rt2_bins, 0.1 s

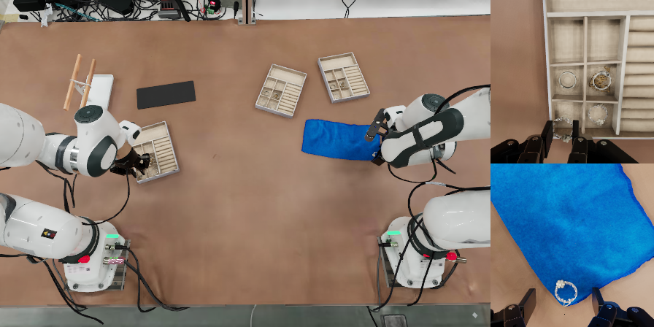R 301 -476 19, 0 0 -100, 83 -55 0, 68. L 232 404 44, -11 -3 -99, 30 -95 -1, 26. Camera -113 14 1035, 35 1 -93, -1 -100 -1

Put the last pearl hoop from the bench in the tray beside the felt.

0 128 128 128 128 128 128 61 128 128 128 128 128 128 254
